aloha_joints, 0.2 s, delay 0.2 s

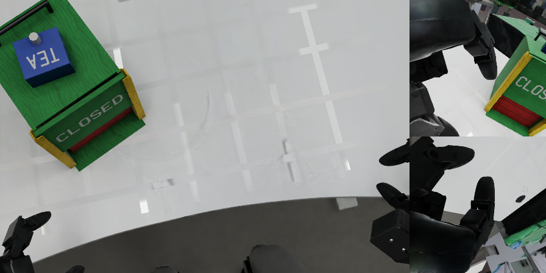R joints 48 -48 -20 -47 3 23 -19, 201 -234 180, 46 49 -74, 88 -32 35, 25, tips -8 70 129, -5 104 127, -47 46 61. L joints 49 47 18 -44 -3 17 17, 199 233 180, 47 -49 -74, -88 -32 -35, 72, tips -4 -41 129, -4 -126 136, -43 -44 60. Camera 124 45 951, 23 -5 -97, -20 -98 0
[0.848, 0.828, 0.321, -0.761, -0.047, 0.300, 0.302, 0.77, -0.004, -0.041, 0.129, -0.004, -0.126, 0.136, -0.043, -0.044, 0.060, 0.838, -0.837, -0.341, -0.818, 0.049, 0.410, -0.332, 0.26, -0.008, 0.070, 0.129, -0.005, 0.104, 0.127, -0.047, 0.046, 0.061]

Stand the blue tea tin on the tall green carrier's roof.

done
